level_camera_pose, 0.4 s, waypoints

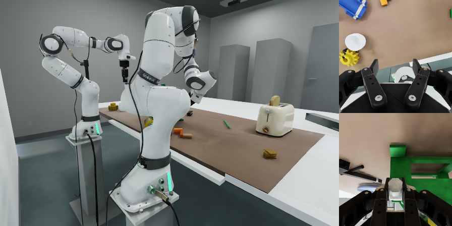R 92 240 1220, -46 70 54, -76 1 -65, 23. L -357 55 1420, -1 100 0, 41 0 -91, 67. Camera 327, 0 22 98, 100 0 0
R523560555454570554424501435023 L411514605499600500541500409067

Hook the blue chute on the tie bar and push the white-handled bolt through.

R527560551453571553425500434000 L411514605500600500541500409068
